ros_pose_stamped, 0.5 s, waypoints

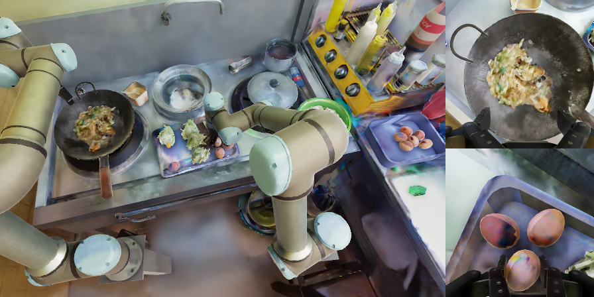R 469 -34 29, 1 0 -100, -63 78 0, 43. L 577 549 291, 0 -1 -100, -64 -77 0, 87. Camera -105 -26 1051, 47 -3 -88, -9 -100 -2
right_pose: {position: {x: 0.4695, y: -0.0337, z: 0.0290}, orientation: {x: -0.332, y: 0.943, z: -0.001, w: 0.004}}
right_gripper: {position: 0.0434}
left_pose: {position: {x: 0.5769, y: 0.5491, z: 0.2913}, orientation: {x: 0.941, y: -0.338, z: 0.002, w: 0.002}}
left_gripper: {position: 0.0868}

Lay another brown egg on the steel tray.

right_pose: {position: {x: 0.4690, y: -0.0335, z: 0.0295}, orientation: {x: -0.332, y: 0.943, z: -0.001, w: 0.003}}
right_gripper: {position: 0.0552}
left_pose: {position: {x: 0.5766, y: 0.5491, z: 0.2914}, orientation: {x: 0.941, y: -0.337, z: 0.002, w: 0.003}}
left_gripper: {position: 0.0874}
